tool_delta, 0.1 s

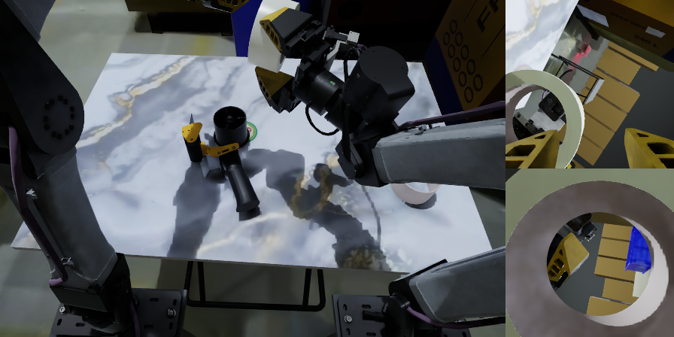R 17 284 415, -73 -19 65, -7 98 21, 94. L -13 215 487, 90 40 17, 27 -82 50, 46. Camera 565, -1 83 56, 100 1 0

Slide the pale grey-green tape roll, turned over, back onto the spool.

R502494500503501498495 L502499501500500500501
